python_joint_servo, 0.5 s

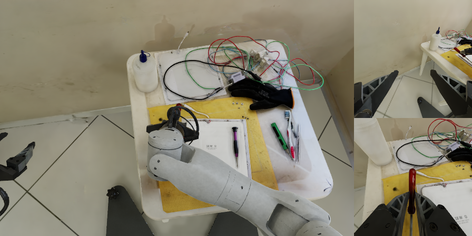R joints -65 -81 29 -91 75 18 -83, 452 7 58, 63 -14 -77, -21 -98 0, 14. L joints 104 -73 -141 -113 16 36 -81, 364 410 208, 77 -28 -58, -37 -93 -3, 82. Camera 120 25 846, 40 -3 -92, -6 -100 0
right.servo_j([-1.140, -1.414, 0.509, -1.585, 1.303, 0.319, -1.443])
right.gripper.move(0.014)
left.servo_j([1.810, -1.281, -2.468, -1.974, 0.282, 0.630, -1.421])
left.gripper.move(0.082)

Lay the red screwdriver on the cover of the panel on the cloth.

right.servo_j([-1.177, -1.278, 0.513, -1.717, 1.321, 0.408, -1.351])
right.gripper.move(0.000)
